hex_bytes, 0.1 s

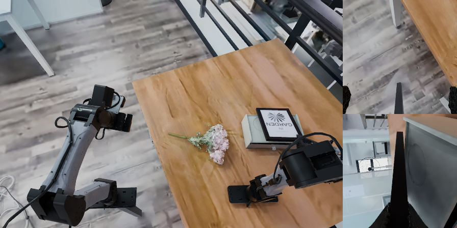R 525 817 355, -14 30 94, 2 95 -30, 14. L -226 731 394, 8 91 40, 98 -1 -19, 94. Camera 952, -2 86 51, 100 2 0

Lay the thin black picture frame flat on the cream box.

7FA825802800800800FFF800800800800800800000
